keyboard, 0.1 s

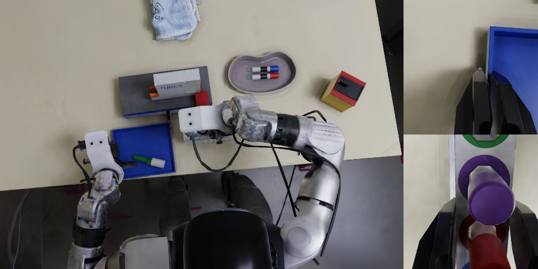R 26 841 142, -34 94 -5, -11 1 99, 30. L -225 904 113, -10 73 68, 99 1 13, 3. Camera 921, 0 99 15, 100 0 0

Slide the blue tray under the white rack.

R> x15 L> d12 f1 w1 x3
